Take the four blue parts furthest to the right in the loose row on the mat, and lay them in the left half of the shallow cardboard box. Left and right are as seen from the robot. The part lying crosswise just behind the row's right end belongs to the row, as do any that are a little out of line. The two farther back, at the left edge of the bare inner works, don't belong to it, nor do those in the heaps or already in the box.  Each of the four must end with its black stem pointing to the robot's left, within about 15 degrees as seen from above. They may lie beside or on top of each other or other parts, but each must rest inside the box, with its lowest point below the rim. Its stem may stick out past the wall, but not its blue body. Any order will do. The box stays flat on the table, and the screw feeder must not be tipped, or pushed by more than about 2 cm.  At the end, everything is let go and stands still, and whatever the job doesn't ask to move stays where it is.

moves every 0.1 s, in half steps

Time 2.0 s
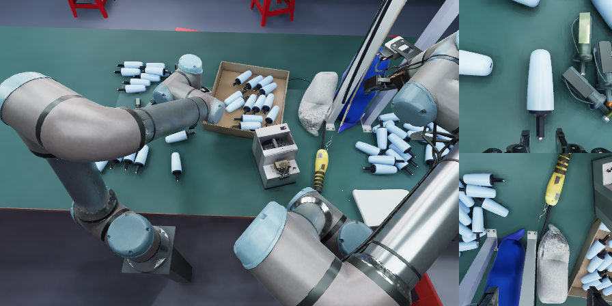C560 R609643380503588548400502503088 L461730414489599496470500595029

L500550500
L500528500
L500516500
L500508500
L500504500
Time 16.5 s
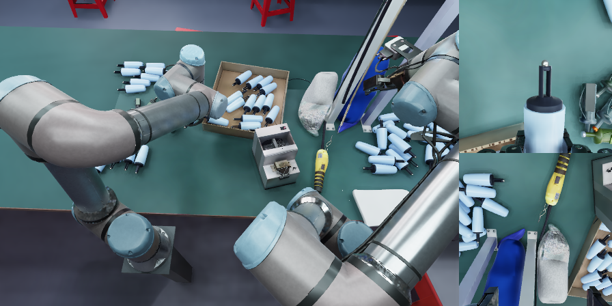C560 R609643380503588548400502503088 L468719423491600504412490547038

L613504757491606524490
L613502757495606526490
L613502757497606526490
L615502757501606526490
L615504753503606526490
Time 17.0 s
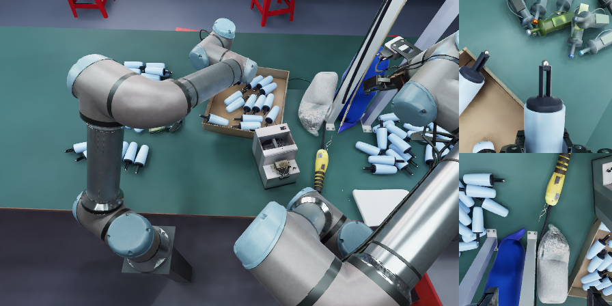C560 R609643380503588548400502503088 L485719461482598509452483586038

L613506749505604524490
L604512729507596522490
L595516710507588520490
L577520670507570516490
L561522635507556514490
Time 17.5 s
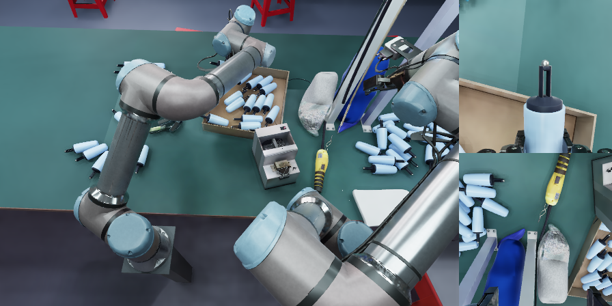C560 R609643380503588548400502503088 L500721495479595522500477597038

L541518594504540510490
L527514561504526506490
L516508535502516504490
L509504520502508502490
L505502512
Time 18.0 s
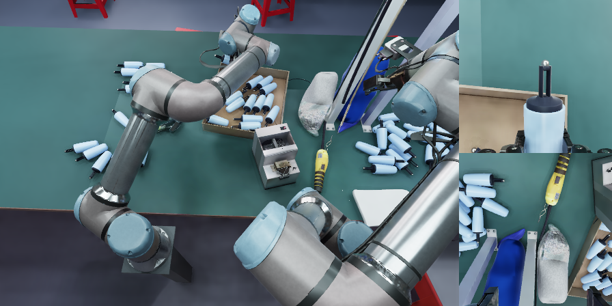C560 R609643380503588548400502503088 L504723504479594527514476596038

L502500506
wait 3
L500512500
L500524500
L500544500498498498490
L500560498
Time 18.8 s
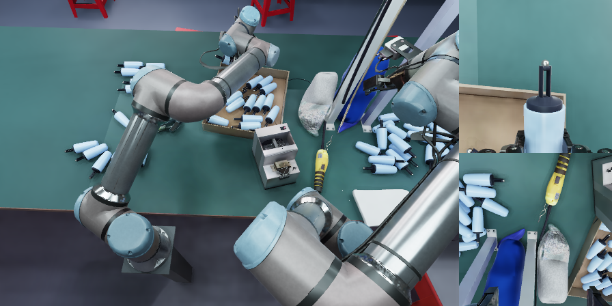C560 R609643380503588548400502503088 L505726505479594528515475596038

L500570498
L498574498498498496490
L496570498
L496566498
L496554498
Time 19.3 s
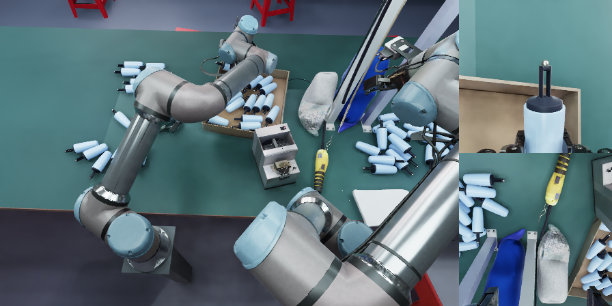C560 R609643380503588548400502503088 L505735505481594527514475596038

L498544498
L498532498
L498522498
L498514498500498500514
L498510498500498500508
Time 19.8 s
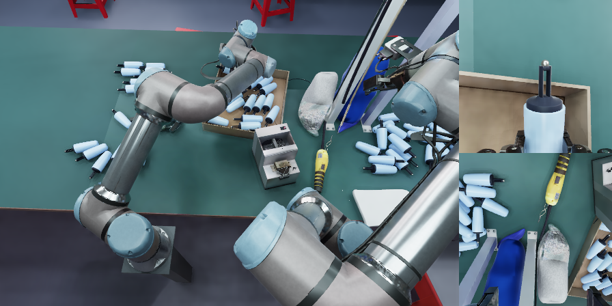C560 R609643380503588548400502503088 L505740505481594527513475596038

L496506496500498500508
L498504498500500502508
L498502498498500502508
hold
hold
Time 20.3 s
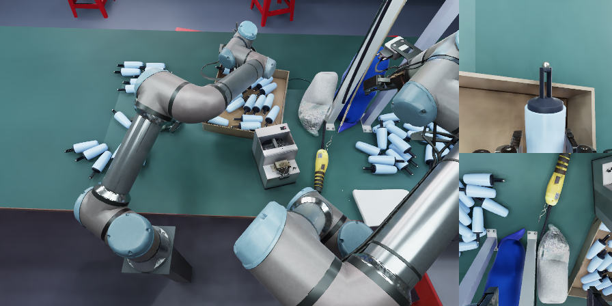C560 R609643380503588548400502503088 L504741504480594526513476596045

hold
hold
L502494500
L500492500
L500474500
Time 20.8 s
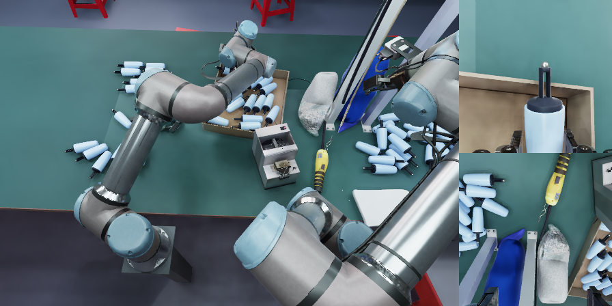C560 R609643380503588548400502503088 L505740504480594526513476596045

L500456500
L500426500
L500398502
L496386494502502498500
L489382487502504498500
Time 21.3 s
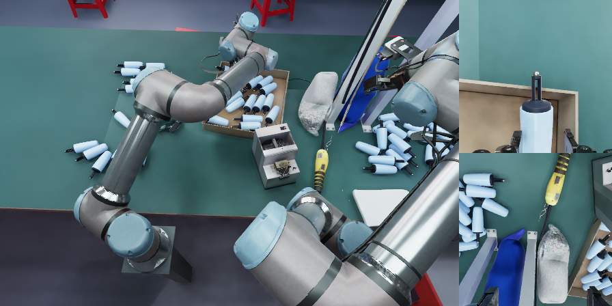C560 R609643380503588548400502503088 L504730504480594526514477596045

L474404463500512498492
L459428442498520498492
L429456403496532498483
L407474372494542496483
L381484334492554496488
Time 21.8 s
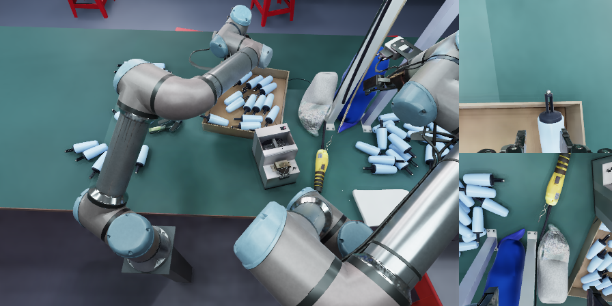C560 R609643380503588548400502503088 L497720494484595526525478594034

L362492305490564499491
L347496281488570499500
L336498268488576501500
L330500258488578501500
L327500254488580501500
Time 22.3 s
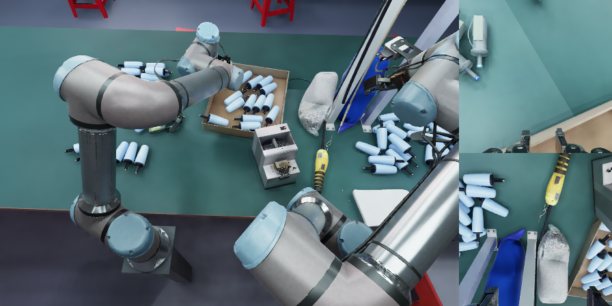C560 R609643380503588548400502503088 L475719463493597524558484580028

L325500252488580503500
L325500250488582505500
L325500250488582505500
L325502250488582507500
L327502250488582507500
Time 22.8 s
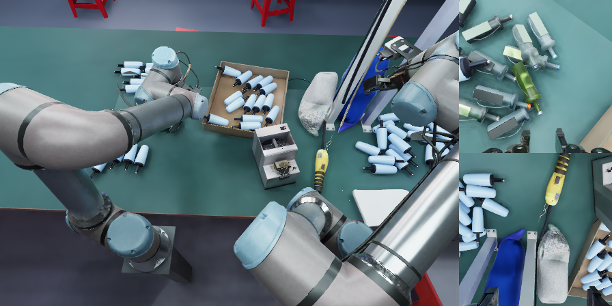C560 R609643380503588548400502503088 L449719426500598519586490550028

L327504252490582508500
L332508256490580508500
L334512260493578510500
L349528279495572510500
L362542299494566508500
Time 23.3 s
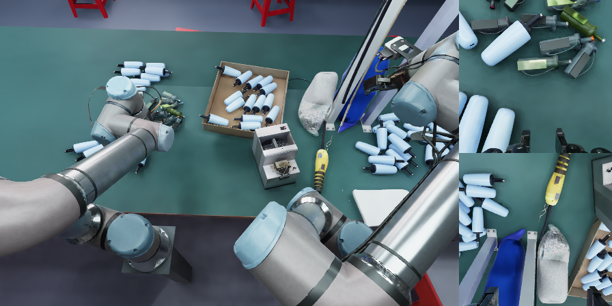C560 R609643380503588548400502503088 L423719390502599513599497511028

L387564333496554508500
L409578364496544506500
L435582403498530504500
L457578434500520502500
L474560459500512502500
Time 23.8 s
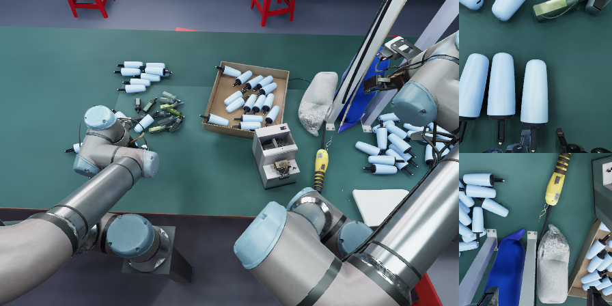C560 R609643380503588548400502503088 L410730372502599511599500490028

L485544475500508500500
L491528486
L496516492
L498510494
L500506496
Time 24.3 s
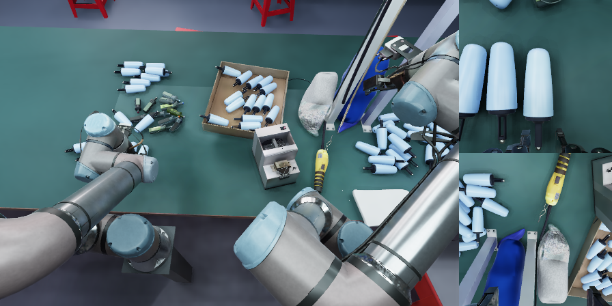C560 R609643380503588548400502503088 L409734370502599511599500487028

L500504496
hold
hold
hold
hold
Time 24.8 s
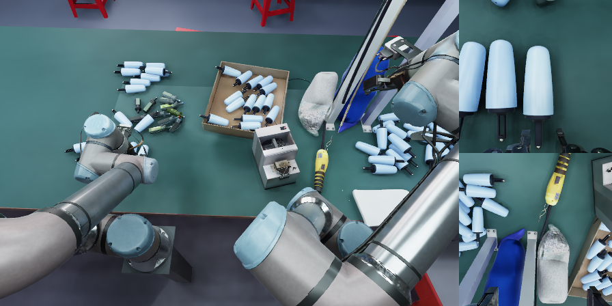C560 R609643380503588548400502503088 L409735369502599511599500487028

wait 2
L500508502
L498518502
L496532502500498502500
L494544500
L494548500
L494548500
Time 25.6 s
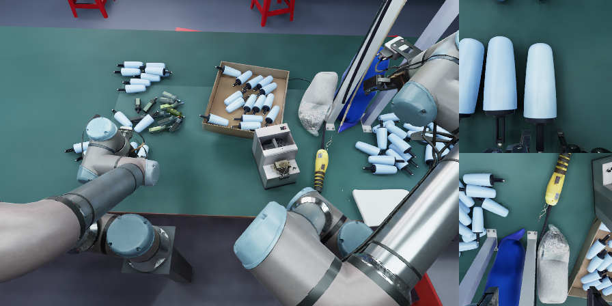C560 R609643380503588548400502503088 L408739370501599511599500488028

L496542500
L496536500
L498526500
L498518500
L500512498500500500471
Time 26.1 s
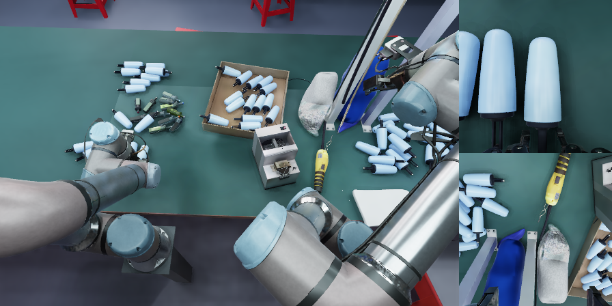C560 R609643380503588548400502503088 L408744370501599512599500488028

L500506498500500500471
L500504498500500500471
hold
L500502500500500500483
L500502500500500500490
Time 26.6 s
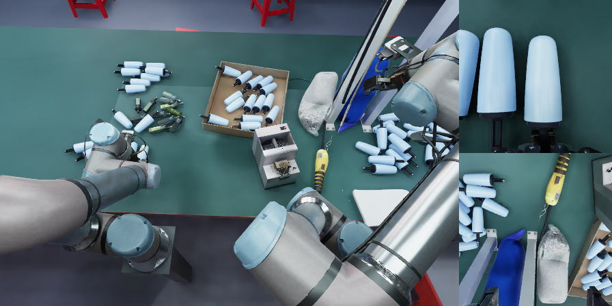C560 R609643380503588548400502503088 L408744369501599512599500488009

L500502500500500500490
L500498500500500500490
L500492500
L500476500
L500458500
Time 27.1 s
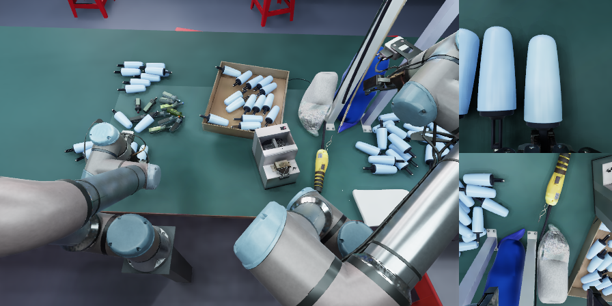C560 R609643380503588548400502503088 L408744369501599511599500488009

L500426504
L500400504
L507370512500504500490
L513348519498506500490
L532350546496518500490
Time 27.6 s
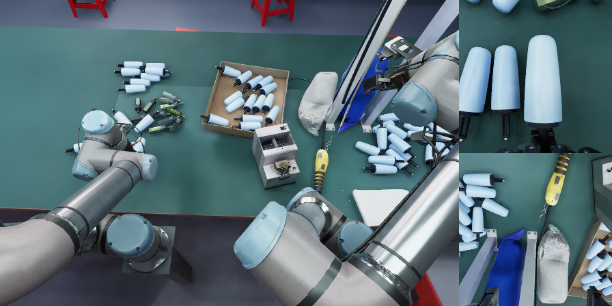C560 R609643380503588548400502503088 L409729371501599511599500487009

L552358571494528502490
L582392612490544503490
L605422645488558505490
L629454678484570507490
L646476701482580507490
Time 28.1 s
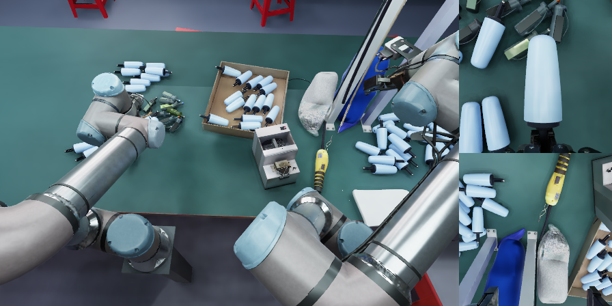C560 R609643380503588548400502503088 L421713388501600506593501464009

L657488714482584509490
L663496722483588511490
L666500726483590513490
L666502728485590515490
L666502730487590517490
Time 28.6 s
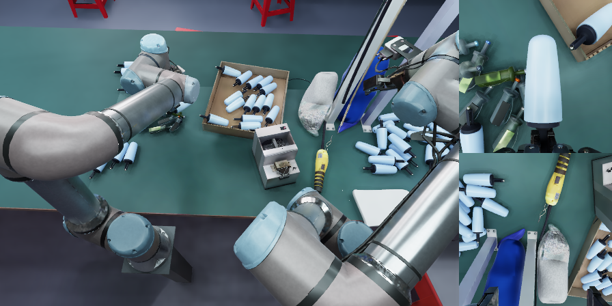C560 R609643380503588548400502503088 L444712421496600497568500427009

L666502730487590517490
L664504728489590519490
L664506728491590518490
L653512713493584518490
L642518697495578518490
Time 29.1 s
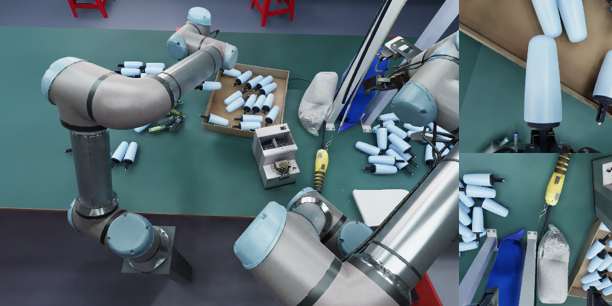C560 R609643380503588548400502503088 L469713455485599496528500404009

L618522662497564516490
L597524633499554514490
L567520593499538510490
L545514562498526506490
L526508535500514504490
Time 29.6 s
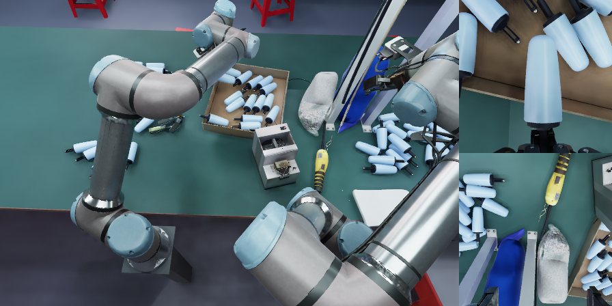C560 R609643380503588548400502503088 L482716474478598500502500400009

L515504519500508502490
L506502510
L504500504
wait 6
L500514502
L500526502500502502490
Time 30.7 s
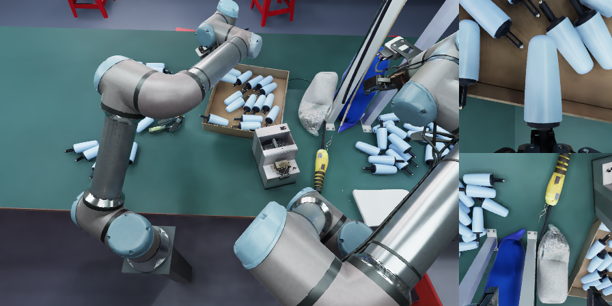C560 R609643380503588548400502503088 L483717476477597500500500400009

L502544504498506504490
L502558504498508506490
L502568504498510506490
L502572502498508506490
L502568502498506504490
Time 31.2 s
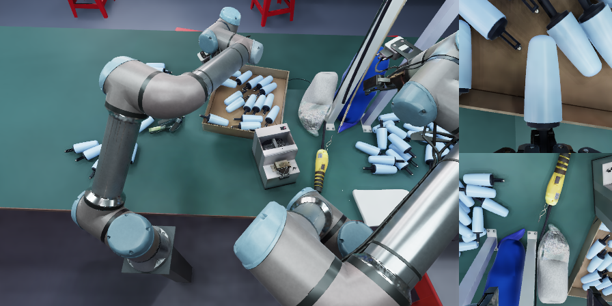C560 R609643380503588548400502503088 L484724477475597501496500400009

L500562500
L500552500
L500542500
L500530500
L500520498
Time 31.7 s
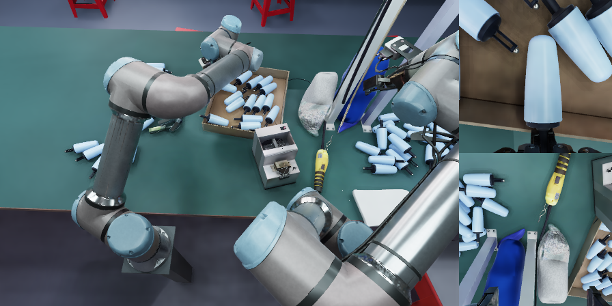C560 R609643380503588548400502503088 L484732477474597500495499400009

L500512498500500500514
L500508498500500500508
L500506498500500500508
L500504498500500500508
hold
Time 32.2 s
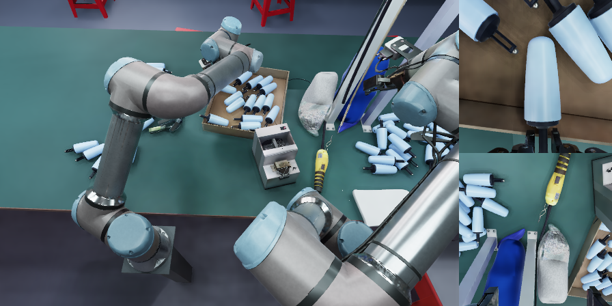C560 R609643380503588548400502503088 L484733477474597501495499400018

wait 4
L500494502
L500492502
L500474502
L500456502
L500434500
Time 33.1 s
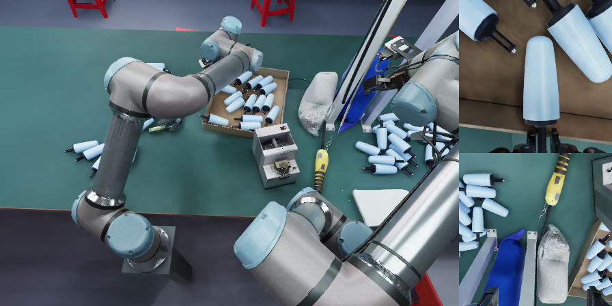C560 R609643380503588548400502503088 L484731476474596500495499400017

L498416500
L492422492502496498500
L485430485502492498500
L462450458502480494505
L443466433502470492505
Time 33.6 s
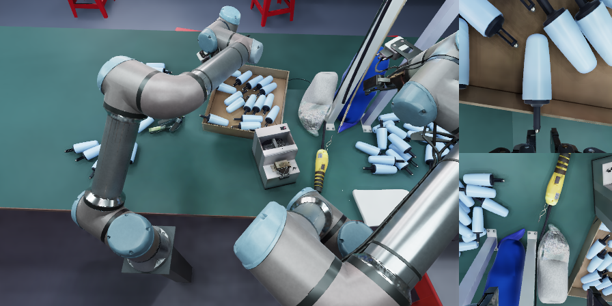C560 R609643380503588548400502503088 L482721474475597500498499400017

L408482392501454488511
L383488362501442486511
L357492329503428482508
L338494308505418480506
L327496292509412480500
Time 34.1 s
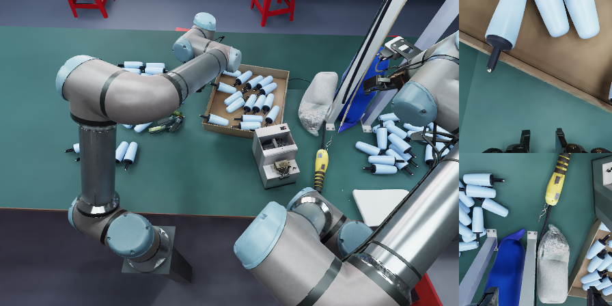C560 R609643380503588548400502503088 L464720453483598494529500404029

L321498285511408479500
L319500281513408481500
L317500279513406481500
L317500279515406483500
L317500279517406483500
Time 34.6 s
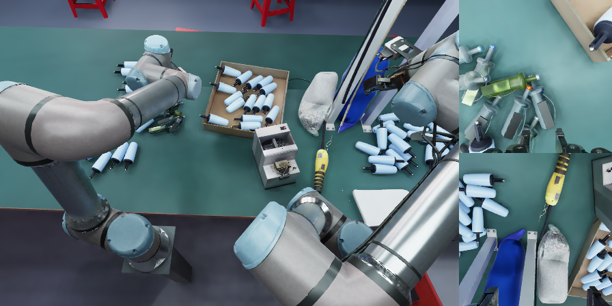C560 R609643380503588548400502503088 L437719421495600496570500429029

L319504281519406485500
L319508281519408487500
L327524292520412491500
L336540302520416493500
L361560331518428495500
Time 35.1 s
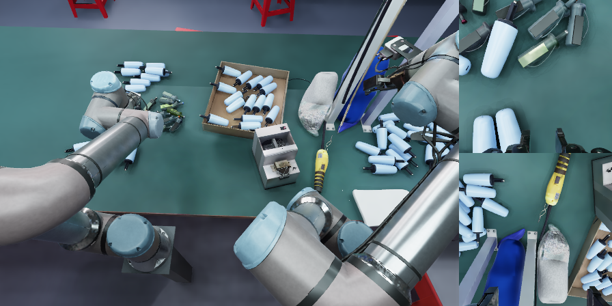C560 R609643380503588548400502503088 L410721389501600505595501468029

L383574358516440495500
L417576396512456497500
L442574427508470498500
L466556456504480500500
L481540475502488500500
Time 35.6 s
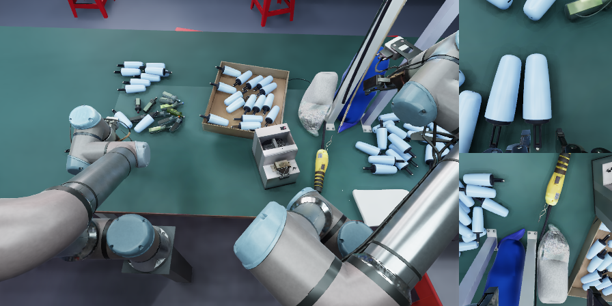C560 R609643380503588548400502503088 L398732374501599511600500490029

L489526487500494500500
L494514494
L496508498
L498504500
hold
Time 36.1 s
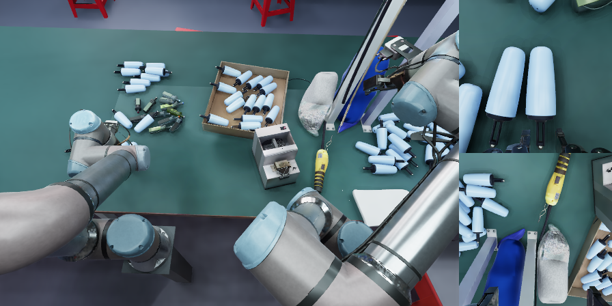C560 R609643380503588548400502503088 L397734373501599511600500492029

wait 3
L500508500
L500518500
L498532500
L498542498
L498546498
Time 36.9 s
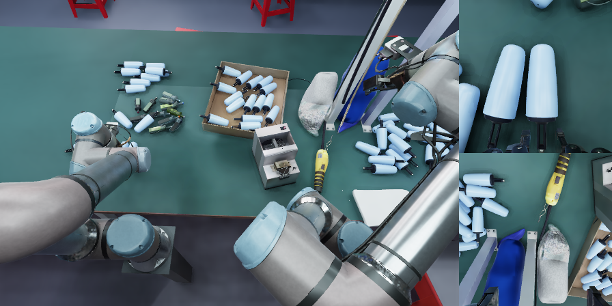C560 R609643380503588548400502503088 L396738373501599511600500492029

L498548498
L500542500
L500536500
L500526500
L500516500
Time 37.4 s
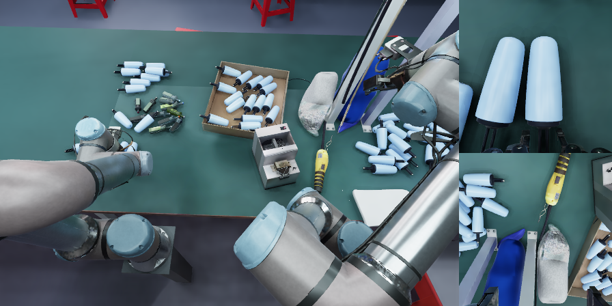C560 R609643380503588548400502503088 L396744373500599511600500492029

L500510500500502500471
L500506500500502500471
L500502500500502500471
hold
L502500500500500498483
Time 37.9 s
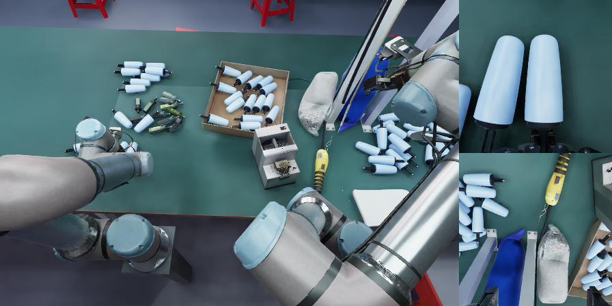C560 R609643380503588548400502503088 L396745373500599511600500491010

L502500500500500498490
L502500500500500498490
L502496500500500500490
L500492500
L500474500
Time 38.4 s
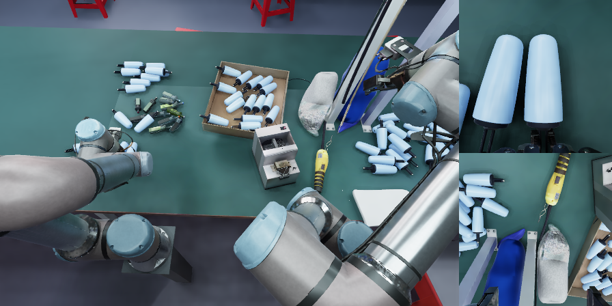C560 R609643380503588548400502503088 L396745373501599511600500491010

L500454500
L500422502
L500394504
L513366513500508500490
L525344525498514500490
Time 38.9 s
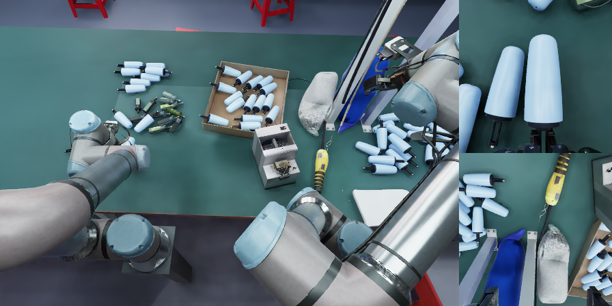C560 R609643380503588548400502503088 L397733373501599511600500491010

L561350553494534502490
L592360577490552503490
L632396610486574505490
L661428634482592507490
L684458655481604511490
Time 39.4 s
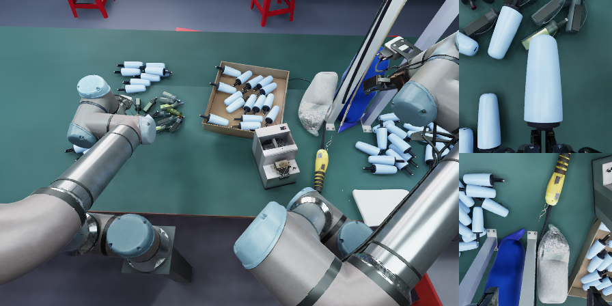C560 R609643380503588548400502503088 L411715386502600504593500462010

L699478666481612513490
L707490674481616517490
L711496676483618519490
L713500678485618521490
L713502678487618523490
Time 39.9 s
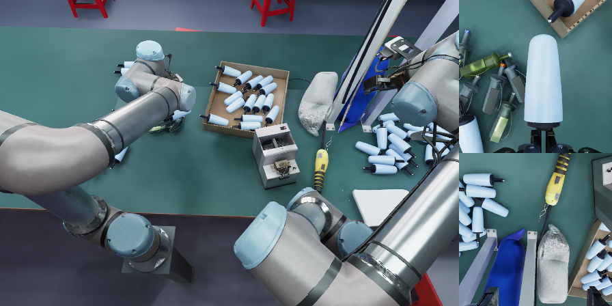C560 R609643380503588548400502503088 L441713412493600496555500416010

L707510674491616522490
L701516670493612522490
L676520647495598520490
L651522627497584518490
L609520591499560514490
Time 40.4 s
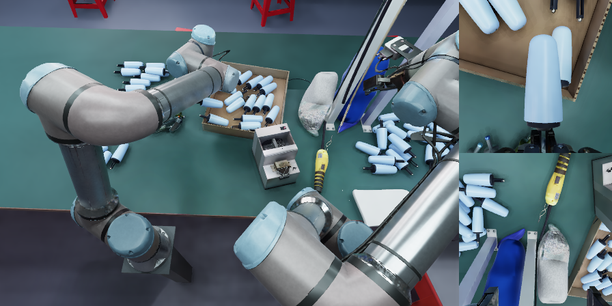C560 R609643380503588548400502503088 L469715436481598499503500400010

L575514562501542510490
L544508538500524506490
L525504521500514504490
L513502511500506502490
L506500506
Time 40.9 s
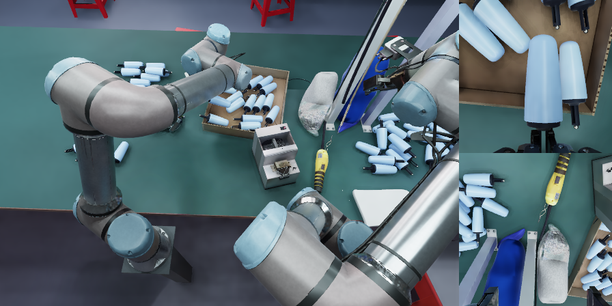C560 R609643380503588548400502503088 L476717442478598501490499401010

L504498504
L502498502
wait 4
L500512498
L500524498502500502490
L500542494502502504490
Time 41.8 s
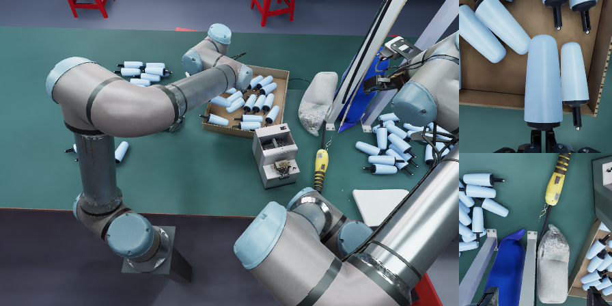C560 R609643380503588548400502503088 L477717442478597502489500401010

L497558490502502508490
L497566488502502508490
L497570490502502508490
L498566492
L498562494
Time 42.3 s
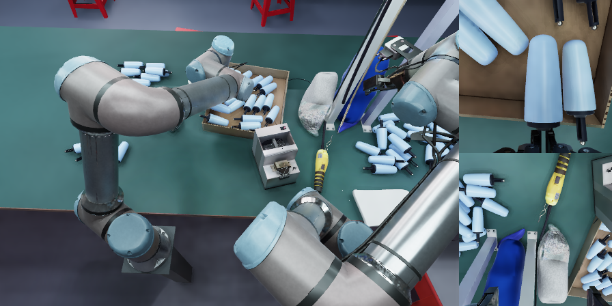C560 R609643380503588548400502503088 L477726441474597504488501401010

L498552496
L498542498
L498530498
L500520498
L500512498500500500514
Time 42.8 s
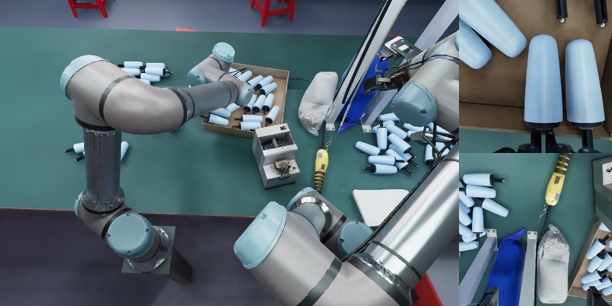C560 R609643380503588548400502503088 L476732441473596504488501401009

L500508498500500500508
L498506498500500500508
L498504498498500500508
hold
hold
